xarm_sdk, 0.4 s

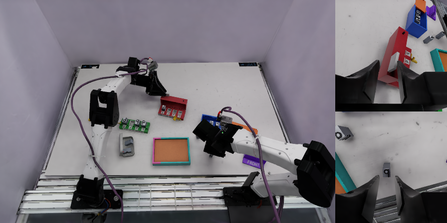R 180 -179 68, 46 -17 -87, -34 -94 1, 29. L 489 31 92, -13 -97 -18, -91 5 41, 35. Camera -172 7 881, 56 1 -83, -2 -100 -2
right.set_servo_cartesian([179.7, -178.8, 68.0, 179.6, -29.6, -19.7])
right.set_gripper_position(290)
left.set_servo_cartesian([489.1, 30.8, 91.8, 113.6, -63.2, -29.0])
left.set_gripper_position(350)

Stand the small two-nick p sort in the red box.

right.set_servo_cartesian([182.9, -174.7, 48.5, 181.1, -30.3, -20.1])
right.set_gripper_position(292)
left.set_servo_cartesian([489.1, 30.7, 92.0, 113.5, -63.3, -28.9])
left.set_gripper_position(353)
